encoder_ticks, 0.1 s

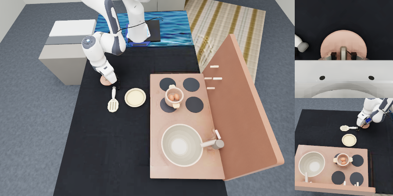R joints -33 23 5 -145 -8 168 -110, 401 -194 32, 0 1 -100, -71 -71 -1, 29. Camera 940 91 770, -46 -3 -89, 1 100 -4
1675,2312,2105,396,1952,3961,798,29

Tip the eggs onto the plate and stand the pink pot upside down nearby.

1674,2307,2106,392,1952,3961,797,30
